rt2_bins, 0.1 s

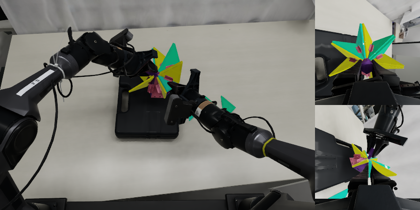R 337 -74 195, 77 51 -39, 54 -18 83, 4. L 402 -11 184, 21 -68 -70, -7 -73 68, 26. Camera -4 2 762, 44 -5 -90, -3 -100 4

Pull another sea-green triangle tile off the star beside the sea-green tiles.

0 118 121 132 129 125 128 255 127 127 128 128 128 128 255
